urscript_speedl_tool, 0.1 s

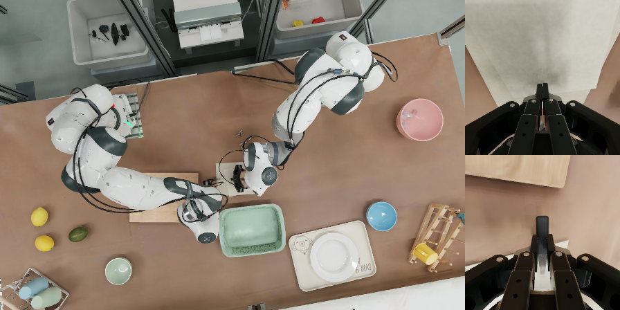R -113 1332 -30, -4 83 56, -14 -56 81, 12. L 1 1347 -15, -37 93 -5, 6 -3 -100, 4. Camera 1380, 0 100 8, 100 0 0

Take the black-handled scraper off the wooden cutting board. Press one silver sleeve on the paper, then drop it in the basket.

speedl(in_tool([0.003, 0.000, -0.001, 0.00, 0.00, 0.00]), a=5) # right
rq_move(255) # right
speedl(in_tool([0.018, -0.010, 0.019, 0.00, 0.00, 0.00]), a=5) # left
rq_move(255) # left
